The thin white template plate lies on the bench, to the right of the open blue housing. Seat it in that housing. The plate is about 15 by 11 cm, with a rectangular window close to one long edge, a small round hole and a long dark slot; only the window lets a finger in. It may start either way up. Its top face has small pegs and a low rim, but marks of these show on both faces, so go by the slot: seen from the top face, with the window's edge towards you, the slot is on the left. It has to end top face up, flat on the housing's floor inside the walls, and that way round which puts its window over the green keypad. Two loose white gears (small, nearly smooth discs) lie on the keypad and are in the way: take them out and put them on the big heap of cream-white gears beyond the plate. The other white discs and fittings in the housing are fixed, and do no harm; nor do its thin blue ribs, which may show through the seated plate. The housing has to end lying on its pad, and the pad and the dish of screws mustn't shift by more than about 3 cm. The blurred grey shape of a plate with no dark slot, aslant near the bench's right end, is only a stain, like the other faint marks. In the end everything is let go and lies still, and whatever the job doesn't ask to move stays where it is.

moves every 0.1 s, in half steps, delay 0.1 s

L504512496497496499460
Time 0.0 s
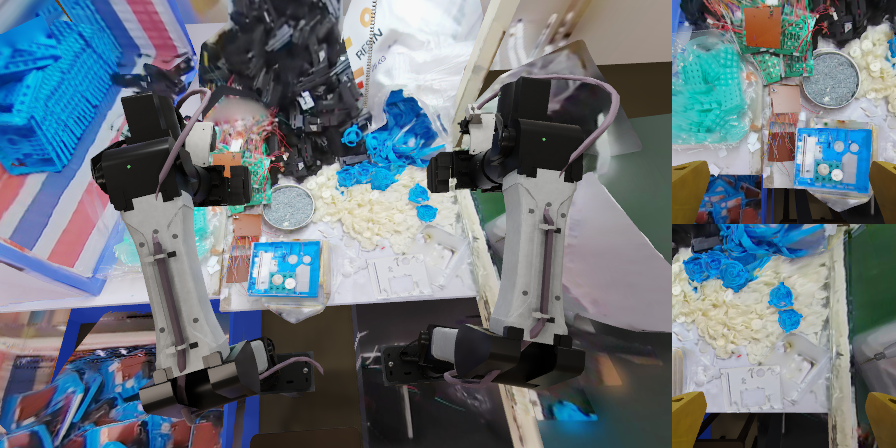C563 R563641343497590544600501504094 L449637336496588547600501506094

L509524491495494498460
L520544481489486496467
L526554476489478496486
L521542476494478496493
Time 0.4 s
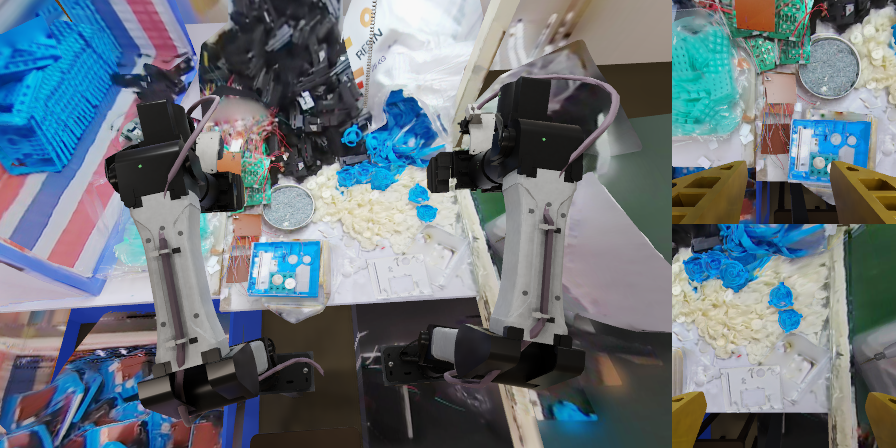C563 R563641343497590544600501504094 L452644335498591541600499508045

L518544473492474497500
L520550472492472497500
L524556472489470496500
L522560473489468496500
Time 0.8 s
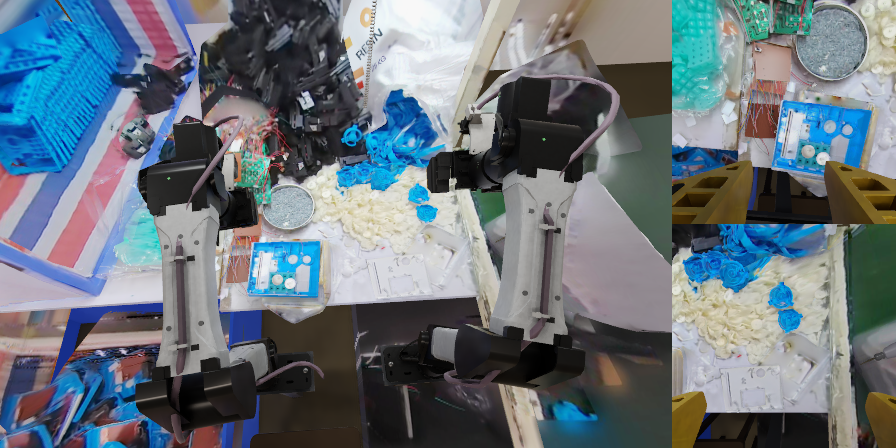C563 R563641343497590544600501504094 L457655330497595532598497518041

L522560473489466496500
L521560471489468496500
L522560473489468496500
L522560473489468496500
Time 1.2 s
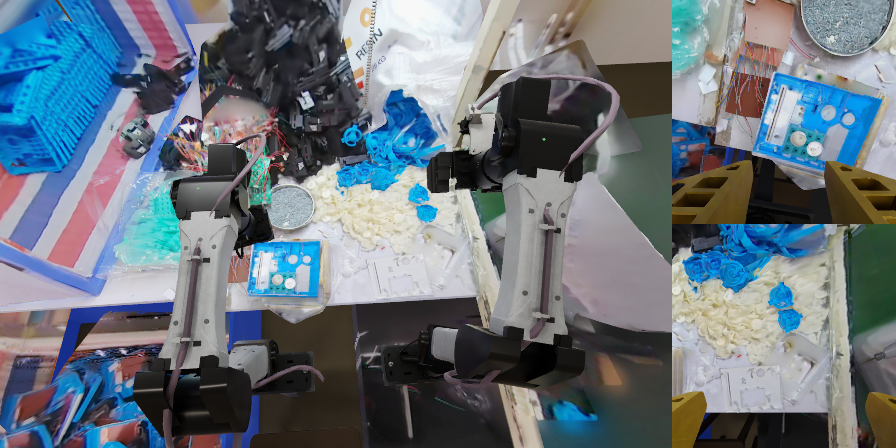C563 R563641343497590544600501504094 L462667326496598521595497530041

L523558475489468496500
L520562477489468496500
L519568479488466495500
L517568480487468496500
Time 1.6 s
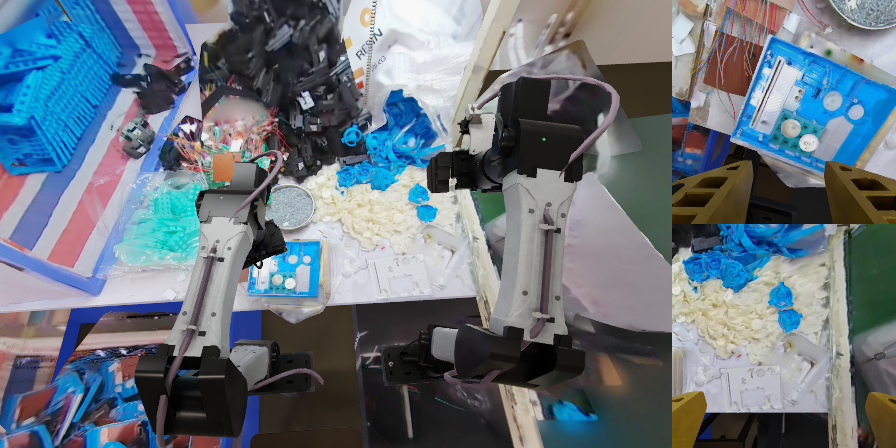C563 R563641343497590544600501504094 L466678321497599512590498543041

L515562486487472496500
L512554492488476495500
L511544495491480496500
L511536495493484495500
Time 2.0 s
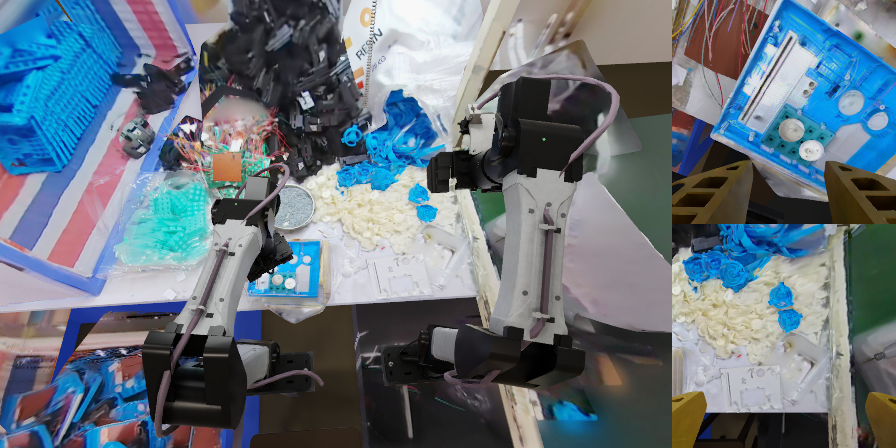C563 R563641343497590544600501504094 L467689319496600504584501554041

L512530496495488494500
L510524497496490496500
L510520497496492496500
L510520497496492496500
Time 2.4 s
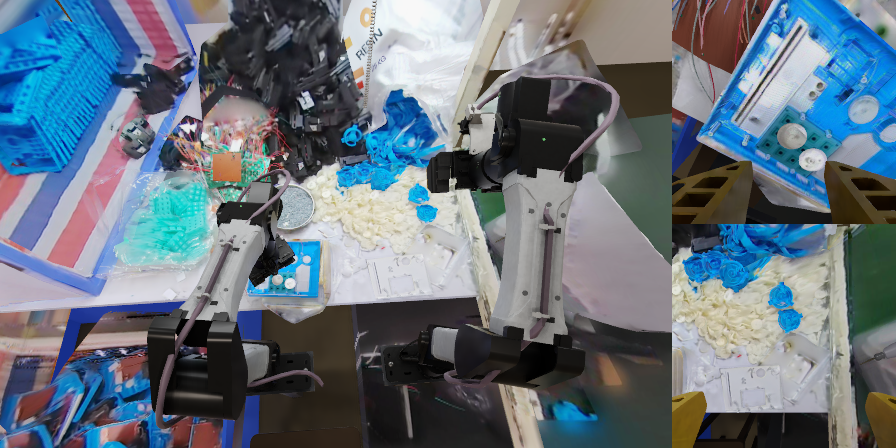C563 R563641343497590544600501504094 L468693318497600501581502559041

L510520497497494495500
L510520497496494496500
L508516498498494496500
L507510501
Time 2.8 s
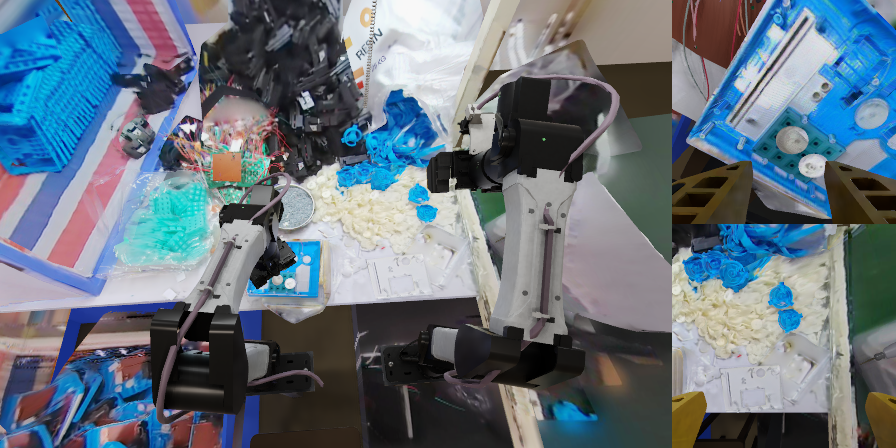C563 R563641343497590544600501504094 L468696317498600499579502561041

L507506501
L507502501
L507502501
L507502501
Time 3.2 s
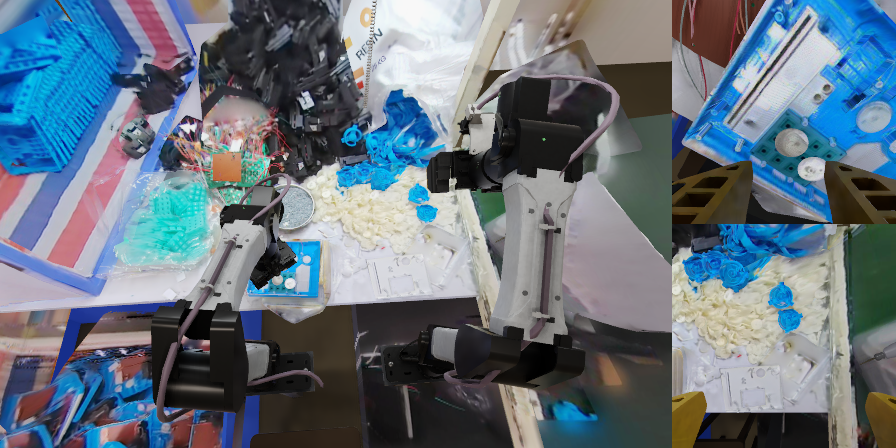C563 R563641343497590544600501504094 L468697317499600498578502562041

L505502502
L505502502
L504502500
L504502500
L504502500
L504502503
L503502501
L503502501
L503502501
L504502500
L503502501
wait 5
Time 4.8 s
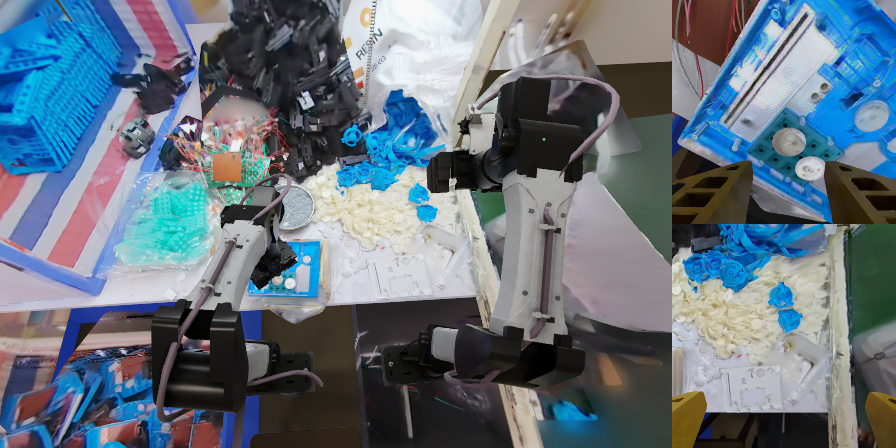C563 R563641343497590544600501504094 L469697317499600499578501563041

hold
L502508499
L502516499
L501524497
L501524497
L500520496
